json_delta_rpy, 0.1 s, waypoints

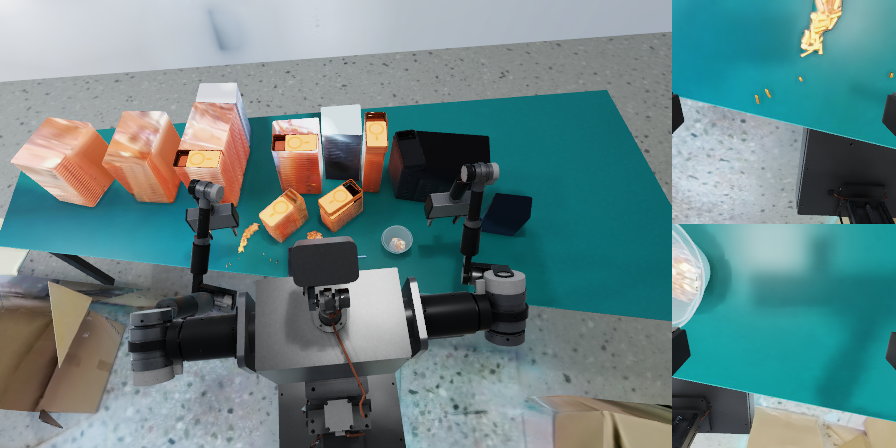R 391 -411 206, -1 1 -100, 1 -100 -1, 82. L 445 361 150, -6 -1 -100, 6 -100 1, 82. Camera -191 -9 1401, 46 -3 -89, -9 -100 -2

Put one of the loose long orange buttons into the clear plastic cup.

{"right": {"position": {"x": -1.8, "y": 2.2, "z": -2.0}, "rotation": {"roll": 0.0, "pitch": 0.0, "yaw": 0.1}}, "left": {"position": {"x": -50.9, "y": -95.8, "z": -66.0}, "rotation": {"roll": -2.2, "pitch": 2.8, "yaw": 3.7}}}
